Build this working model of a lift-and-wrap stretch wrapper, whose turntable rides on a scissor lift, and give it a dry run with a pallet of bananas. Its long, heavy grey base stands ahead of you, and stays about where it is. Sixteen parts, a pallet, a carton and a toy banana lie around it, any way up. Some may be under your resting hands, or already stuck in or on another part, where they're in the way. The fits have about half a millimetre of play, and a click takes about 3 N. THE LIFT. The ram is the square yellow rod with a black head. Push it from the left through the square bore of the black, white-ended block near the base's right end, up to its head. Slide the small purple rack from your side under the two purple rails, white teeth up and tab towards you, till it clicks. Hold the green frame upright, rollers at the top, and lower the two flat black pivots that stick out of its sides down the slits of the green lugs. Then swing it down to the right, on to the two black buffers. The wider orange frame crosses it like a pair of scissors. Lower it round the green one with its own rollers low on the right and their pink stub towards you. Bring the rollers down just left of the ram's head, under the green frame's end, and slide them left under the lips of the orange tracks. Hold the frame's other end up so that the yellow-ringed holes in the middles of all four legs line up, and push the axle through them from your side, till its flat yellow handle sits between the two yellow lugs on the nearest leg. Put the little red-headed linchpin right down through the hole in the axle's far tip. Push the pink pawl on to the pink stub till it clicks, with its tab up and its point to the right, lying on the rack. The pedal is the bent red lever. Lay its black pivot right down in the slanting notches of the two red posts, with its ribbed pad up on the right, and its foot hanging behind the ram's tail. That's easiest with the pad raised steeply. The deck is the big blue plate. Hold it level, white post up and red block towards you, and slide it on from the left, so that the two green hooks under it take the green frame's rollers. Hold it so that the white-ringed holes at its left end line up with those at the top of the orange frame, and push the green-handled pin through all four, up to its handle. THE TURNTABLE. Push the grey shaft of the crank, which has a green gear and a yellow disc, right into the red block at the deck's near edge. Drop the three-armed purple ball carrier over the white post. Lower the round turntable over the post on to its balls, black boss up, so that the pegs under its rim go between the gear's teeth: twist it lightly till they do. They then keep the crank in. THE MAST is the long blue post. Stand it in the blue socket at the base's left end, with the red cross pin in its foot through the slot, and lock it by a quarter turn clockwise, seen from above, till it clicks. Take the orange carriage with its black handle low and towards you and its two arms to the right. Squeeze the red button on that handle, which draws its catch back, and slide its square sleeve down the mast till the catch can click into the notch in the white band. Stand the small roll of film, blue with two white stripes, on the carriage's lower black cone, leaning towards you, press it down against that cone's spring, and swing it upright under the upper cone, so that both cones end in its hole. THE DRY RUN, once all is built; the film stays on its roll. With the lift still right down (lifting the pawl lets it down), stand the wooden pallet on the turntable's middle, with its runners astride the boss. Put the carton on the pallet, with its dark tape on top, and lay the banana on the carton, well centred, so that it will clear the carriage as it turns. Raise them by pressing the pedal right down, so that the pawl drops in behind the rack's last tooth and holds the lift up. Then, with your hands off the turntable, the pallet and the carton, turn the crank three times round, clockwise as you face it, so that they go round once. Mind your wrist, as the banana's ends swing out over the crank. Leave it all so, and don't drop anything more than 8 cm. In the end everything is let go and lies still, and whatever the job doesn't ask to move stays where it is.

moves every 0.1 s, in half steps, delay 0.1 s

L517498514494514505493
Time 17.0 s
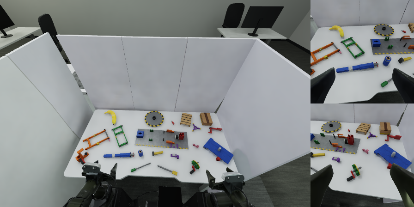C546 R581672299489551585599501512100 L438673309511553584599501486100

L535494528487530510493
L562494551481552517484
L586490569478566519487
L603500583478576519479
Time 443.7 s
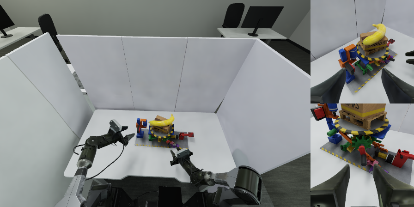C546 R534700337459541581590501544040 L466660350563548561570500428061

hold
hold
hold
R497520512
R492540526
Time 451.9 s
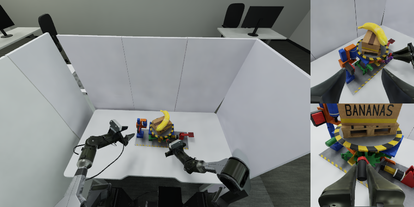C546 R525700351454541579587501550016 L466660350563548561570500428061

R505502502
R505502502
R505502502
R506502499500510500500
R505500496503518501500
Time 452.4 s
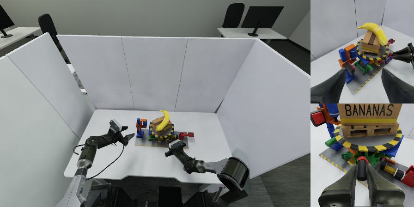C546 R525700350455541579587501549016 L466660350563548561570500428061

R505502498503518501500
R508502499503512501500
R510500502502508499500
R510500502504506498500
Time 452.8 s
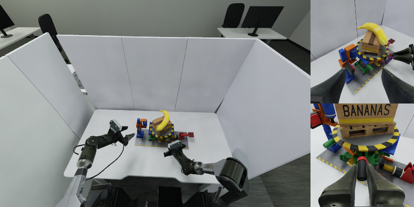C546 R525700350460541582590502543016 L466660350563548561570500428061

R513500505504506498500
R518500505
R520500506
R523500507500504500500
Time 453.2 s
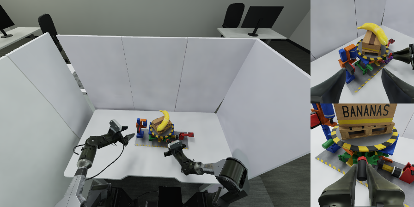C546 R525700350461540583591501542016 L466660350563548561570500428061

R526500508
R527502506
R527504506
R527506506497504499500
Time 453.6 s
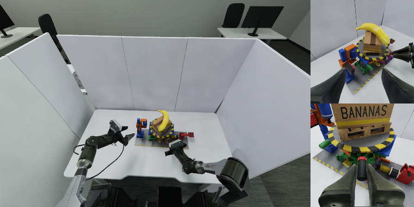C546 R527700352461540583590500543016 L466660350563548561570500428061

R527508506
R526510504
R526510504
R521512502
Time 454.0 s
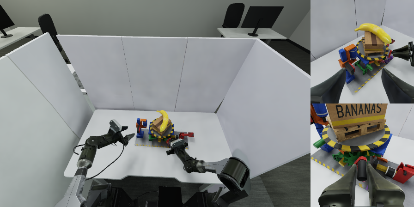C546 R530701353462542583591500542016 L466660350563548561570500428061

R519512503
R519514503498500501500
R517514503
R516514502
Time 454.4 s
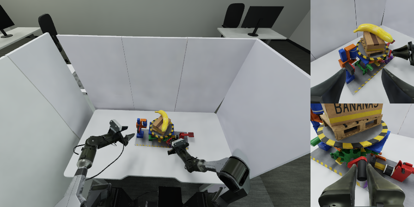C546 R532702353461543582591501542016 L466660350563548561570500428061

R513516501
R513516501
R511518500
R511518500501500502500
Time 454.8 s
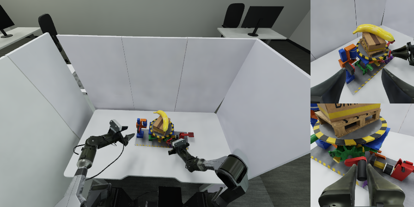C546 R533704354461543581590501543016 L466660350563548561570500428061

R511518500
R508516499
R505516498
R505516496501500502500
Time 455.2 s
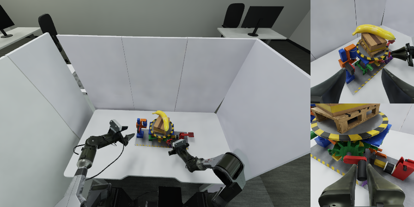C546 R533707354460543581590501544016 L466660350563548561570500428061

R502518495
R502518495
R499518494
R499518492501500502500
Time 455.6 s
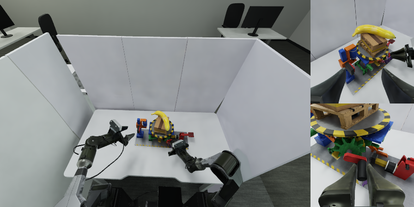C546 R532709354459543581590501544016 L466660350563548561570500428061

R497518493
R497514493
R499510494
R503508497
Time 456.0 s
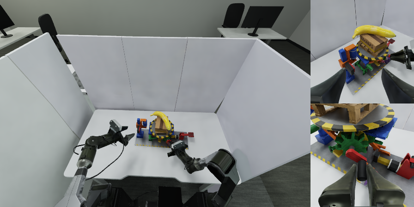C546 R531711354459542580589501545016 L466660350563548561570500428061

R505504496
R505504496
R505504496
R505504498
